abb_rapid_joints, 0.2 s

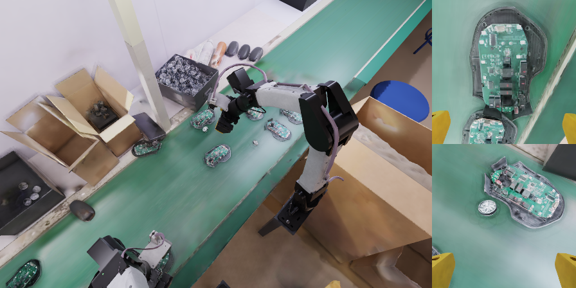R joints -13 104 66 -26 -21 -39, 420 -262 80, 48 27 -83, 51 -86 2, 79. L joints 8 80 45 -55 0 83, 207 261 59, -1 0 -100, -96 -27 1, 90. Camera 80 115 811, 33 -34 -88, -72 -70 0
T_ROB_R: MoveAbsJ [-12.8,104.4,66.2,-25.7,-20.9,-38.9], vmax, fine, tool0;
T_ROB_R: g_MoveTo 79.5;
T_ROB_L: MoveAbsJ [7.8,80.5,44.8,-55.0,0.3,82.6], vmax, fine, tool0;
T_ROB_L: g_MoveTo 89.6;

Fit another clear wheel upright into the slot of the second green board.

T_ROB_R: MoveAbsJ [-10.4,106.8,67.7,-22.4,-26.5,-38.9], vmax, fine, tool0;
T_ROB_R: g_MoveTo 80.4;
T_ROB_L: g_MoveTo 89.1;
